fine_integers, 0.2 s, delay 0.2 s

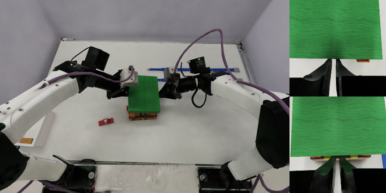R 318 -56 121, -4 92 -38, 100 6 4, 8. L 306 87 149, 12 -71 -70, -99 -9 -8, 6. Camera 9 3 706, 45 1 -89, 2 -100 -1
31751,-5625,12116,-14208,-15569,-9952,758,30637,8731,14862,18345,-17419,8507,594

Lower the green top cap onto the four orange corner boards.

30906,-3084,14866,-13037,-15834,-10923,732,29458,9327,14105,17466,-17823,8634,596
